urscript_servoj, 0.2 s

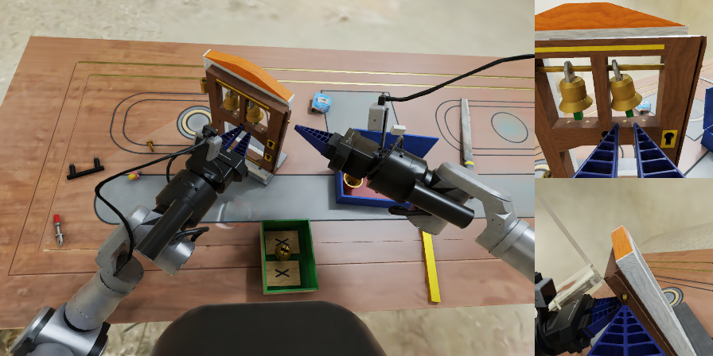R joints -52 -92 55 -111 -32 -26 -7, 471 -128 260, 57 82 0, 71 -49 -50, 0. L joints -28 24 -26 -123 5 40 65, 500 -24 206, 82 -57 0, -57 -82 0, 18. Camera 141 -7 723, 43 -10 -90, -5 -99 9
servoj([-0.9033, -1.5972, 0.9617, -1.9360, -0.5520, -0.4571, -0.1180]) # right
rq_move(255) # right
servoj([-0.4879, 0.4186, -0.4530, -2.1548, 0.0886, 0.6910, 1.1344]) # left
rq_move(212) # left

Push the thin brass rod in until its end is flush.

servoj([-0.9071, -1.5907, 0.9625, -1.9346, -0.5499, -0.4523, -0.1176]) # right
servoj([-0.5078, 0.4030, -0.4572, -2.1208, 0.0863, 0.6806, 1.1359]) # left
